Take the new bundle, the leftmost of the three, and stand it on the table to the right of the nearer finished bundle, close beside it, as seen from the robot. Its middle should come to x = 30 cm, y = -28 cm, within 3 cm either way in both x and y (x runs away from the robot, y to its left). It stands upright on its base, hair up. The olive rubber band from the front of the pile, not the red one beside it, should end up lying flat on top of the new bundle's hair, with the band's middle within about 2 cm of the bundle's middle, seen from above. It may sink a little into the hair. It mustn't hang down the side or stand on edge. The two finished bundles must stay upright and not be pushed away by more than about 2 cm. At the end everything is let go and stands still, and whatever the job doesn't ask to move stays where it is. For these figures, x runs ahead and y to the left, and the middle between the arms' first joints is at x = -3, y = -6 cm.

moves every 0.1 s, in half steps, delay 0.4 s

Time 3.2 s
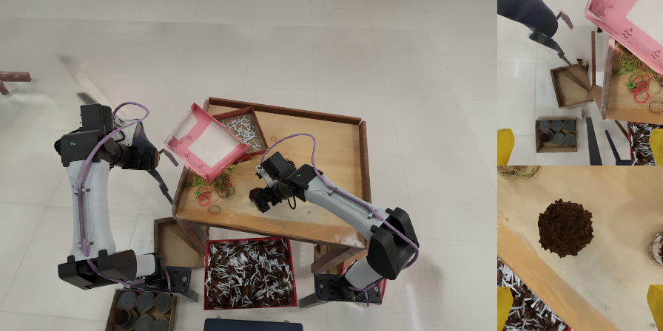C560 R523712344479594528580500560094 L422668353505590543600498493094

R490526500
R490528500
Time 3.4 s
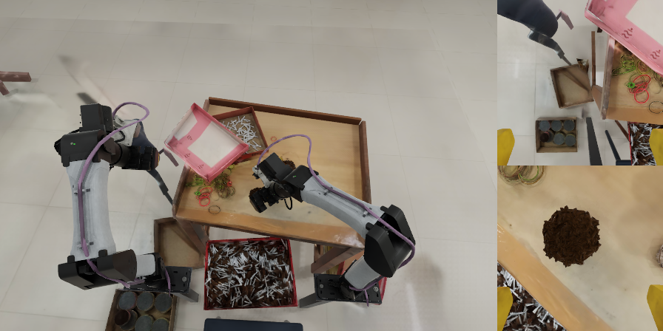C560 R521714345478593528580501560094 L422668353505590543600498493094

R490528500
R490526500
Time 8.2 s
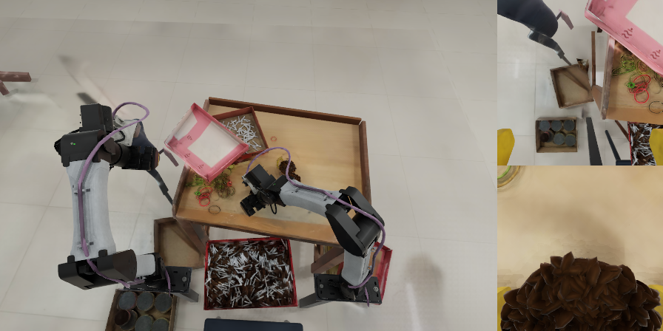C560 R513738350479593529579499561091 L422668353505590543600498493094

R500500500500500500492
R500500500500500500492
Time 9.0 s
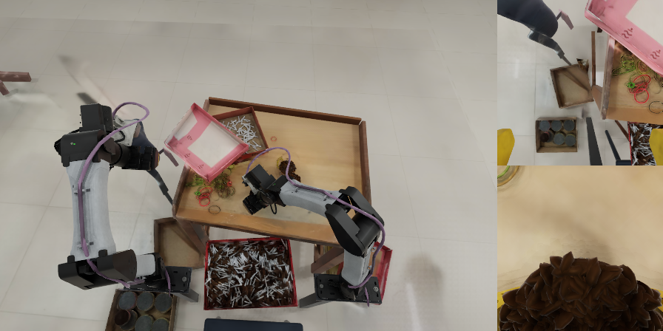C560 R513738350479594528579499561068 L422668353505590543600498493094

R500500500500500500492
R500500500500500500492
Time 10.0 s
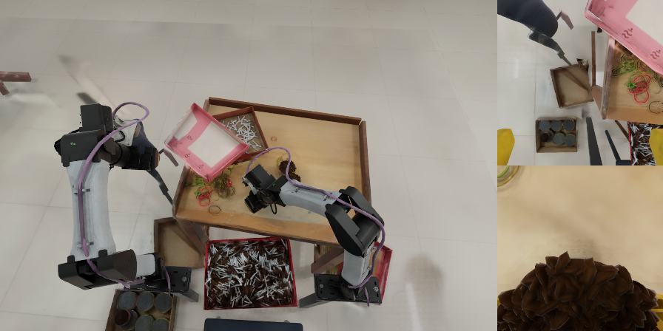C560 R513738350479594528579499561053 L422668353505590543600498493094

R506456499
R525444492
R543432487
R562436484
R577450476
R579470474
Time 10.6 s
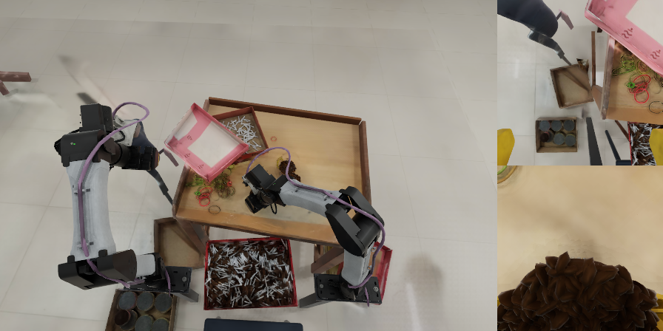C560 R514738350480594527579499561053 L422668353505590543600498493094

R577478474
R574476478503496504500
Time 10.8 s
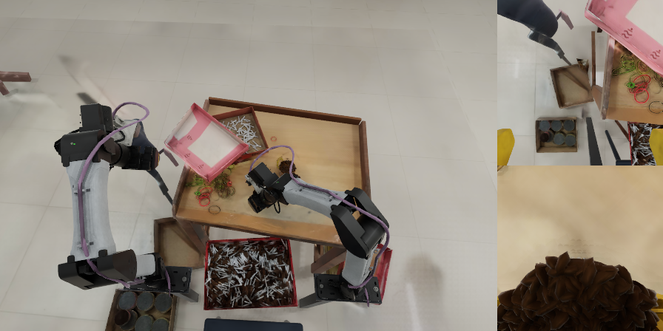C560 R518734349481594527580499560053 L422668353505590543600498493094

R572474481505496505500
R573472491507494505500
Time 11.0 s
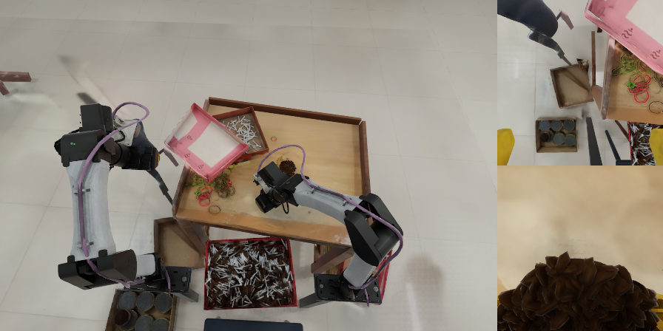C560 R525732347481594527581499559053 L422668353505590543600498493094

R574476497507494505500
R571480501505492505500
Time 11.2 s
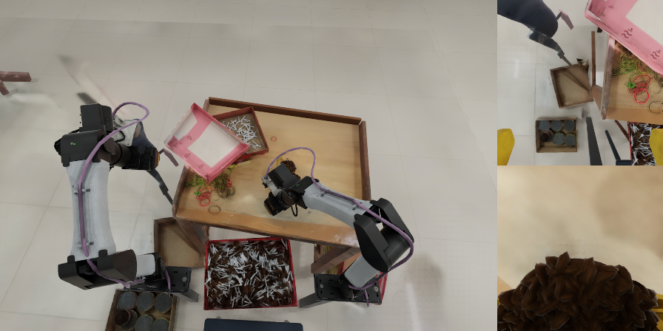C560 R532732345482595526581499559053 L422668353505590543600498493094

R569482514505492505500
R566482524505490505500
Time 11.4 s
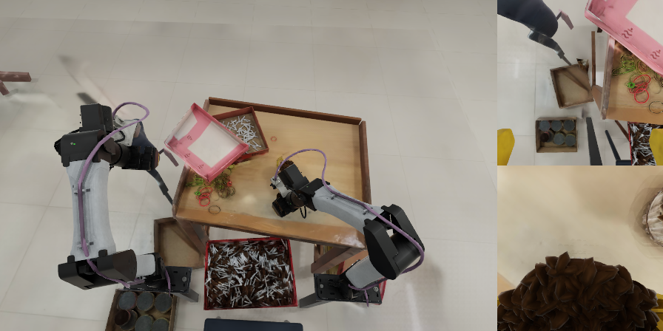C560 R539731344482595526581499558053 L422668353505590543600498493094

R542482520505490503500
R535482527505490503500
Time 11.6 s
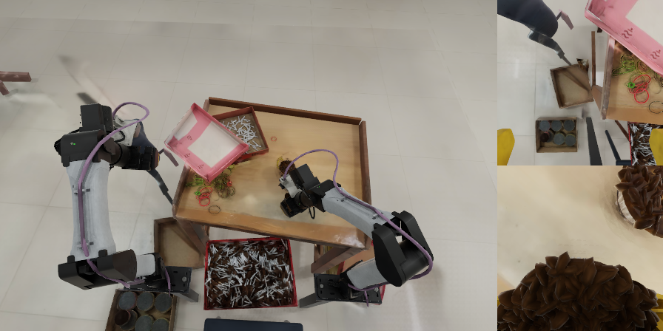C560 R546731344482595527582499557053 L422668353505590543600498493094

R530480538505488503500
R536484551505490505500
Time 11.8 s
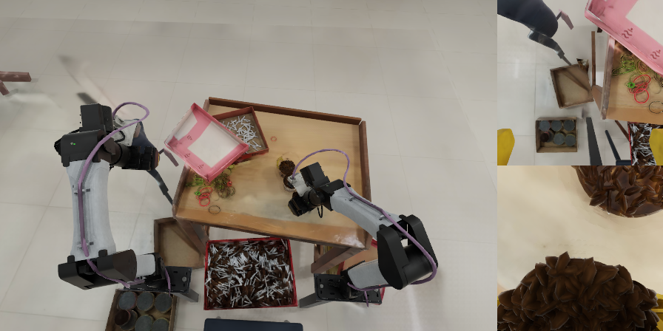C560 R553731345481594527582500557053 L422668353505590543600498493094

R537486557505492505500
R523486543505492505500
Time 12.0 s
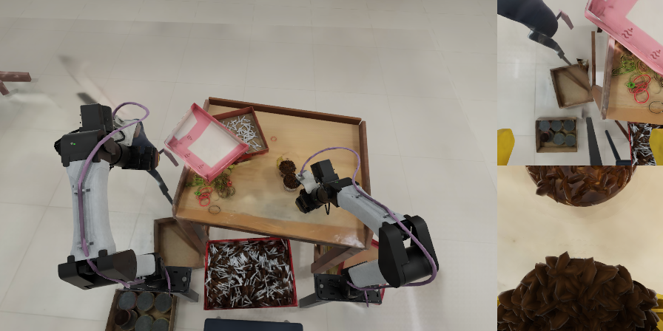C560 R559731347482594527582500557053 L422668353505590543600498493094

R507496531505492505500
R497502521507492505500
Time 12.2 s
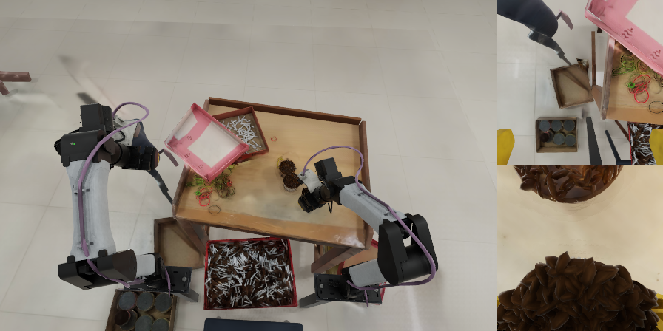C560 R562731349481595526582500558053 L422668353505590543600498493094

R495506519507494505500
R495502519507496505500
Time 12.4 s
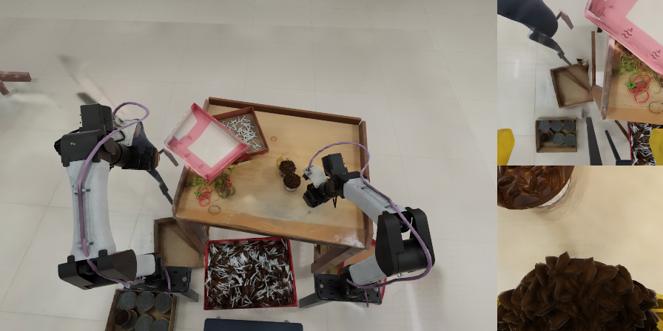C560 R566732353481595526582500557053 L422668353505590543600498493094

R494504513507496505500
R493508507505496505500
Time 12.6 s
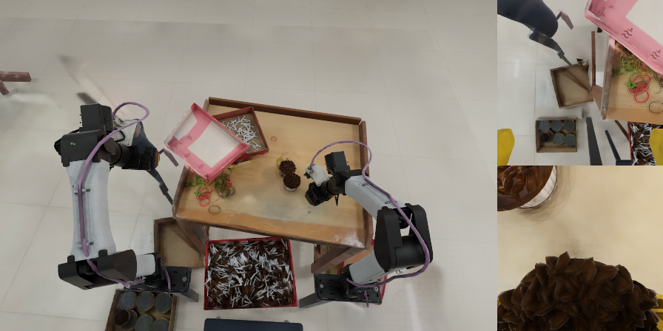C560 R568733354481595526581501558053 L422668353505590543600498493094

R493510505505498505500
R493512507
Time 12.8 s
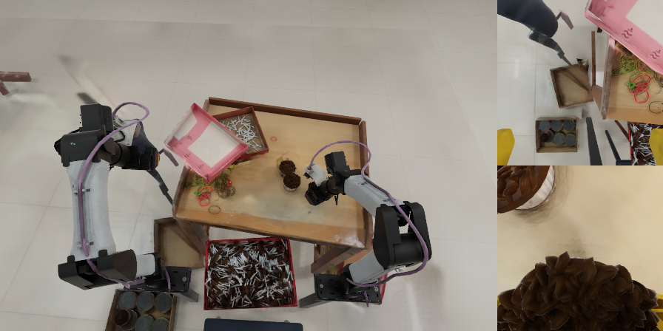C560 R568734355480595526580500559053 L422668353505590543600498493094

R493512507
R491506509
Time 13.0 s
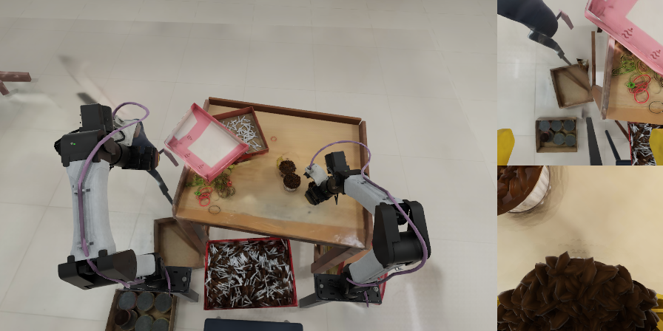C560 R568735356480594527580500560053 L422668353505590543600498493094

R491498507
R493496505
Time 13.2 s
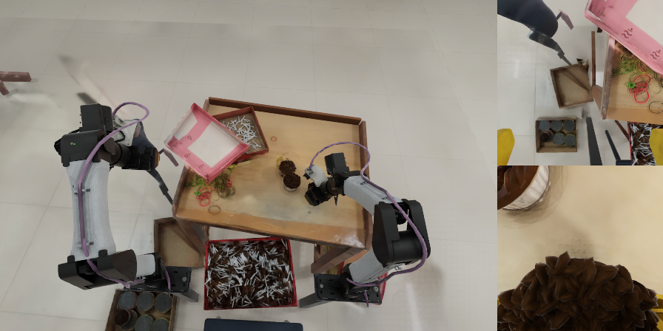C560 R568736356480594526580500560053 L422668353505590543600498493094

R492496503
R492496503
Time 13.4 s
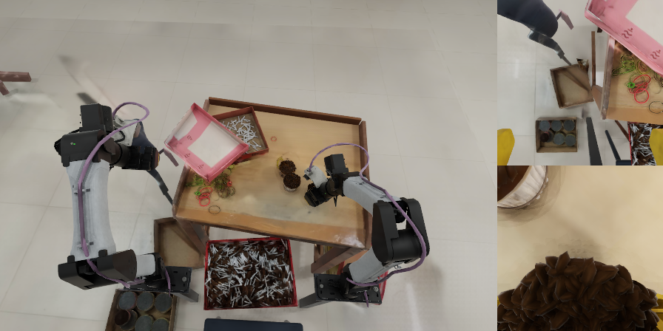C560 R568738356480594527580500560053 L422668353505590543600498493094

R492496503
R494496501
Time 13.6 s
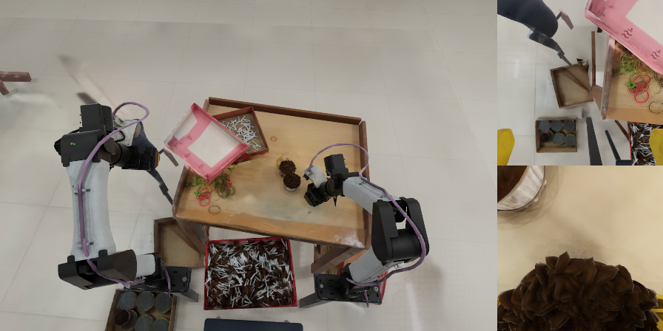C560 R568738356480594527580500560054 L422668353505590543600498493094

R496496501
R496496501
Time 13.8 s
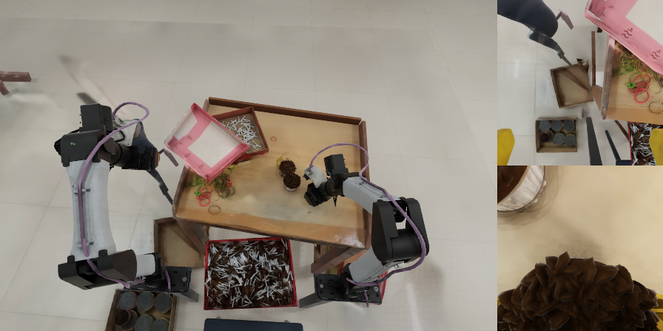C560 R568738356480594528580500560054 L422668353505590543600498493094

R498496502
R500496502
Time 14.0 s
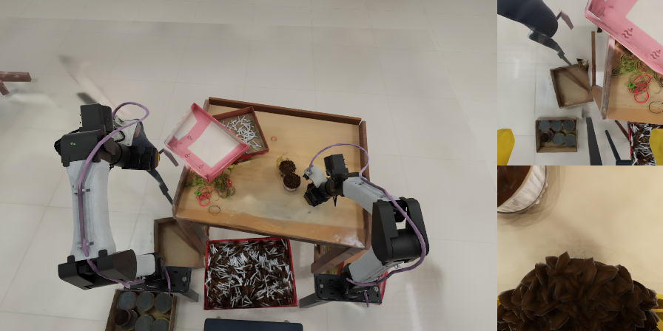C560 R567738357479594528580500560054 L422668353505590543600498493094

R500496502
hold
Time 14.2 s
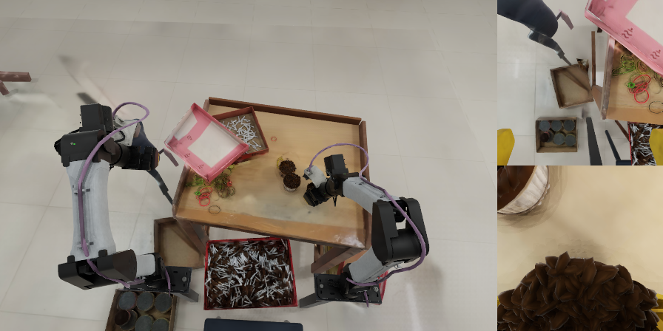C560 R567738357478594528580501560054 L422668353505590543600498493094

hold
hold
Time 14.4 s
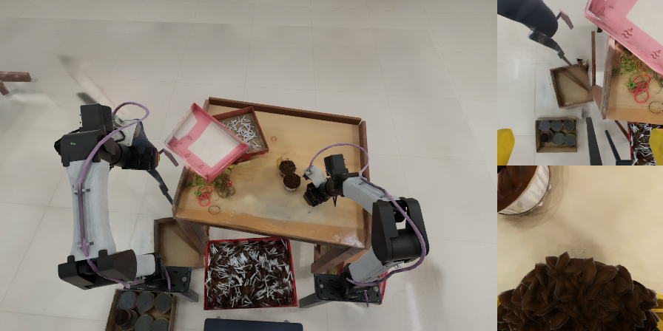C560 R567738356478593528580501560054 L422668353505590543600498493094

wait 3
R500496502500500500527
R500496502500500500527
R500496502500500500516
hold
hold
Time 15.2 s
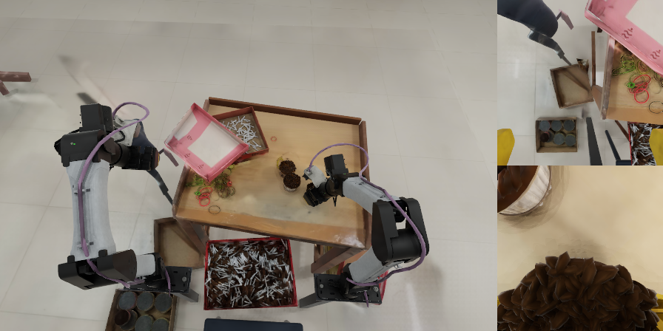C560 R567738356478593528580501560059 L422668353505590543600498493094

hold
R505472493
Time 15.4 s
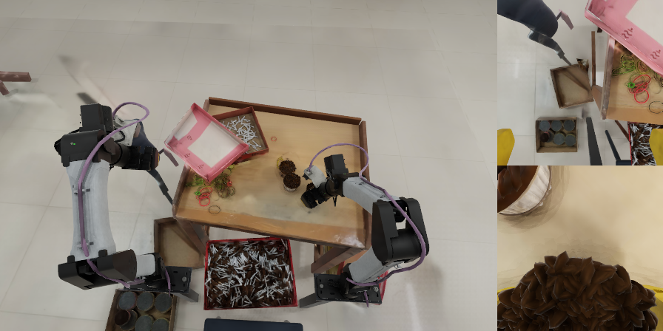C560 R567738356478593528580501560079 L422668353505590543600498493094

R512448484
R516422475
R519412469
R498430462498494500500
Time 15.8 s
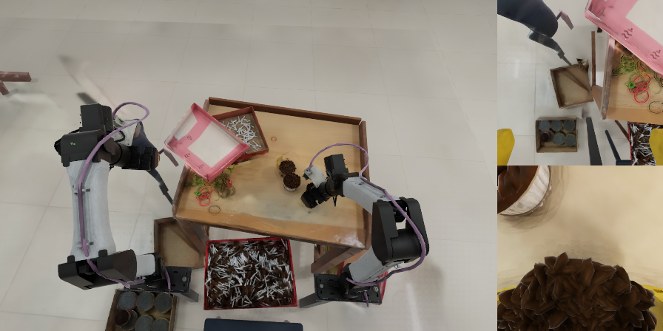C560 R567738357478593528580501560079 L422668353505590543600498493094

R479452457494492501500
R447480458494488501500
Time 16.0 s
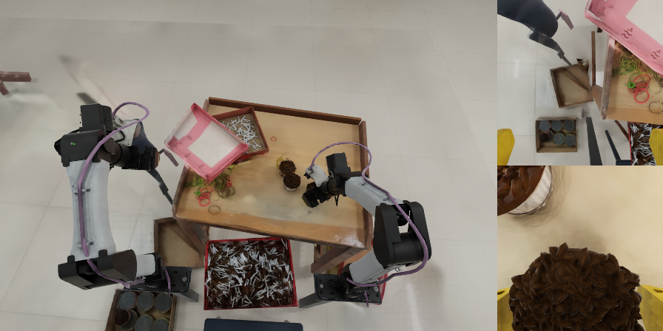C560 R568733356478593529580501560079 L422668353505590543600498493094

R422494466496486503500
R415500475499488504500
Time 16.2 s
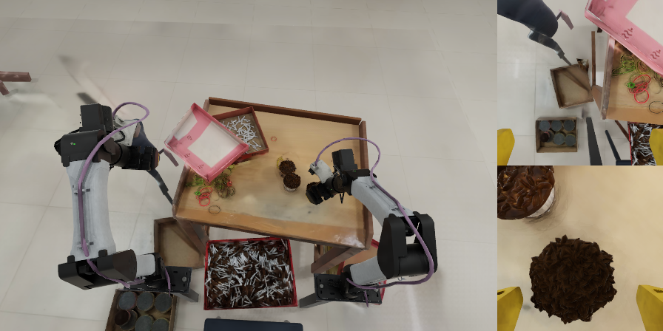C560 R569724356477592532581499559079 L422668353505590543600498493094

R418504482501492506500
R421504486505496505500
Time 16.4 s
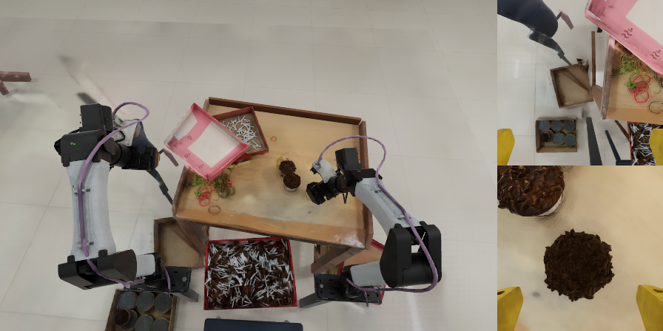C560 R568720353477592532580499560079 L422668353505590543600498493094

R415506489507496507500
R440508493507498503500
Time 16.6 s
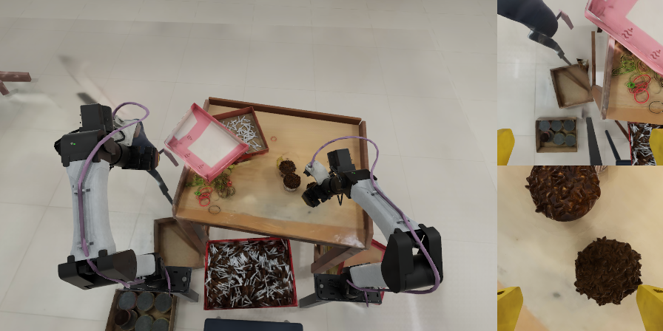C560 R561719351474592530576500565079 L422668353505590543600498493094

R441508495507500503500
R435510496507500503500
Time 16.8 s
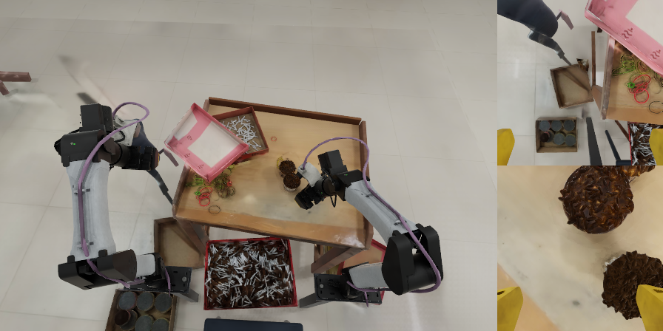C560 R554719349471591529574502568079 L422668353505590543600498493094

R418512491507496505500
R439514495505498503500
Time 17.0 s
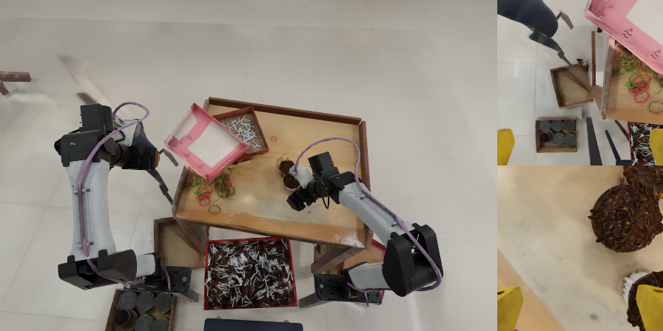C560 R547718348468590530571502570079 L422668353505590543600498493094

R439516499504500501500
R431516501506498501500
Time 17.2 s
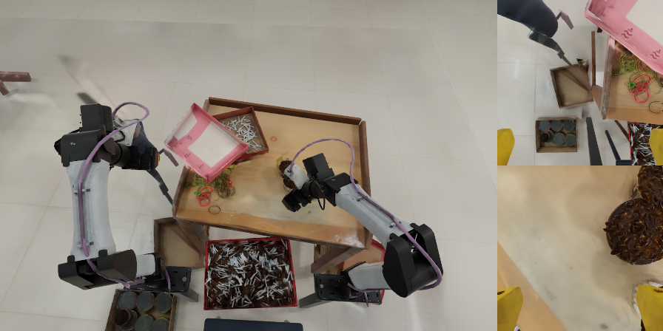C560 R543718347466589531570502571079 L422668353505590543600498493094

R413512497509494503500
R432506505509498505500
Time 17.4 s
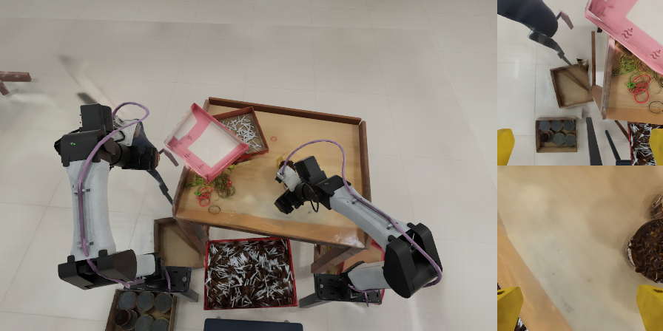C560 R536717346463588531568502574079 L422668353505590543600498493094

R431502511511500506500
R425504510511500506500
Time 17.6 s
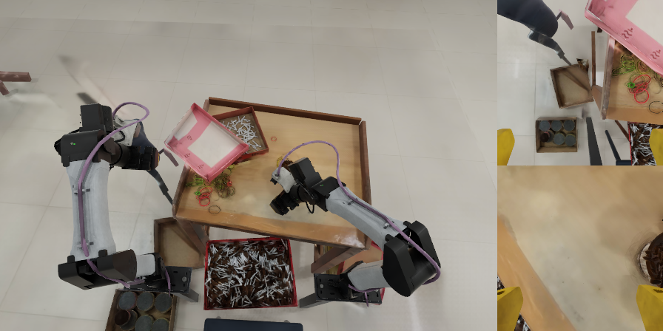C560 R532718345462587531567503574079 L422668353505590543600498493094

R406506505511496506500
R428506505509498505500
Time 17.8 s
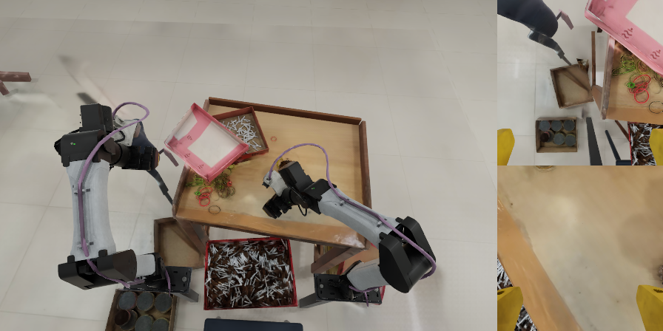C560 R525719343461587530564503577079 L422668353505590543600498493094

R428508507511500504500
R424512508511500506500
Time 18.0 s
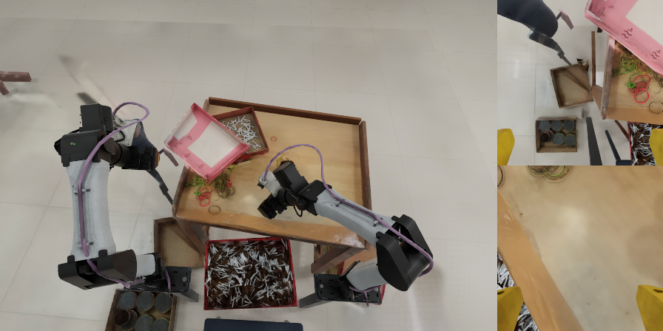C560 R521719343459586531563502577079 L422668353505590543600498493094

R408516504511496506500
R403522501509496507500
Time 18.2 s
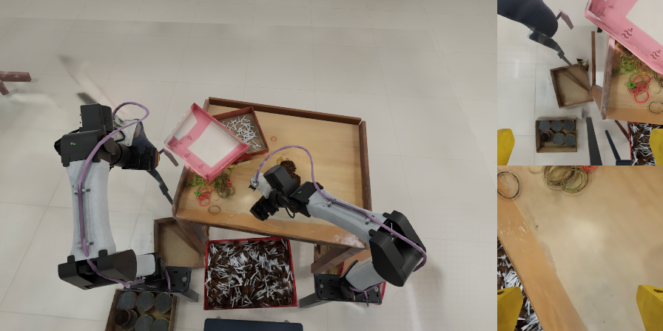C560 R514719341457585531561502579079 L422668353505590543600498493094

R403524501509498507500
R407524502509500507500
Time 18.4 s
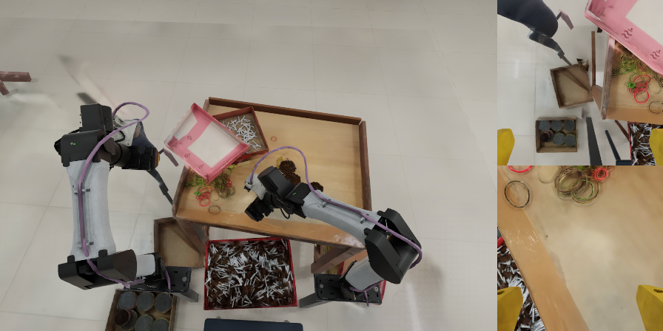C560 R510719341455584531560502580079 L422668353505590543600498493094

R434518506509502505500
R444518507509502505500
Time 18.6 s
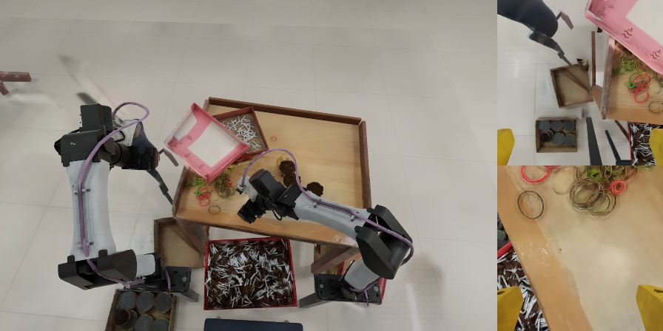C560 R503721340453583531557502582079 L422668353505590543600498493094

R449516508509504505500
R446520504509502505500
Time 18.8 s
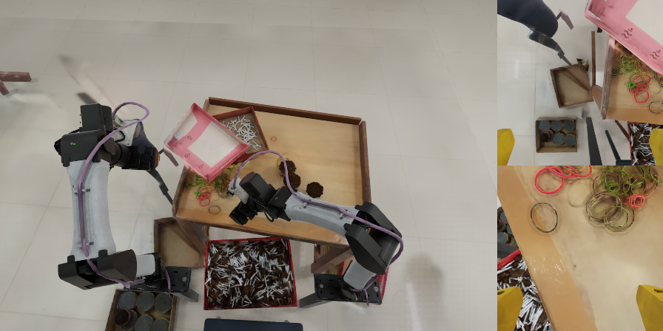C560 R496723339452582530556502583079 L422668353505590543600498493094

R448522502507502503500
R460518504507502503500
